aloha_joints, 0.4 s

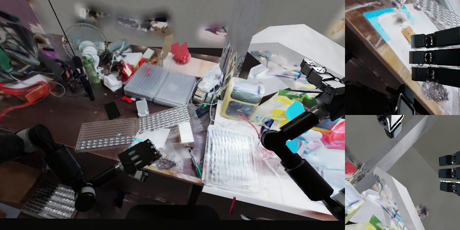R joints 115 -55 -112 -92 82 -90 -42, 526 -475 530, 97 20 -13, -21 98 -5, 114, tips -112 -40 144, -161 -173 131, -136 -195 131, -110 -214 123. L joints -127 -61 -125 -74 -102 -89 47, 407 116 8, 15 3 -99, 95 -29 13, 20, tips -110 71 127, -94 93 118, -70 111 122, -48 131 116. Torso joints 11. Base. Camera 42 1 805, 67 0 -74, 1 -100 0
[-2.221, -1.060, -2.185, -1.290, -1.774, -1.551, 0.819, 0.17, -0.110, 0.071, 0.127, -0.094, 0.093, 0.118, -0.070, 0.111, 0.122, -0.048, 0.131, 0.116, 2.007, -0.953, -1.958, -1.613, 1.428, -1.578, -0.735, 1.00, -0.112, -0.040, 0.144, -0.161, -0.173, 0.131, -0.136, -0.195, 0.131, -0.110, -0.214, 0.123, 0.011, 0.000, 0.000, 0.000]

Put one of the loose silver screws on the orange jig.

[-2.214, -1.060, -2.186, -1.277, -1.773, -1.551, 0.810, 0.17, -0.110, 0.071, 0.127, -0.094, 0.093, 0.117, -0.070, 0.111, 0.122, -0.048, 0.131, 0.116, 2.007, -0.953, -1.958, -1.613, 1.428, -1.578, -0.735, 1.00, -0.112, -0.040, 0.144, -0.161, -0.173, 0.131, -0.136, -0.195, 0.131, -0.109, -0.214, 0.123, 0.011, 0.000, 0.000, 0.000]
